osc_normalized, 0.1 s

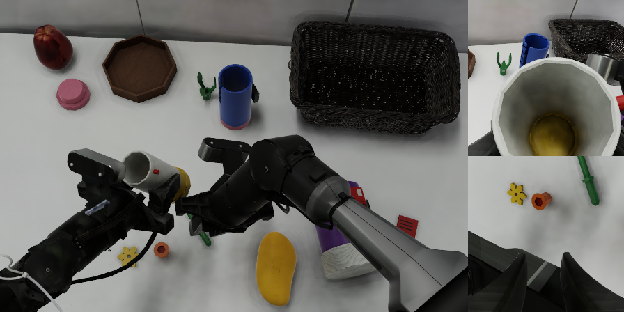R 260 46 148, -15 46 -87, 18 -86 -48, 27. L 300 109 236, 77 -46 -44, -38 -89 25, 48. Camera 16 -16 951, 41 3 -91, 7 -100 0

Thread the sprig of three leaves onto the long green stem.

[-0.006, -0.001, -0.002, 0.000, 0.000, 0.000, 0.46, 0.000, 0.000, 0.000, 0.000, 0.000, 0.000, 0.27]
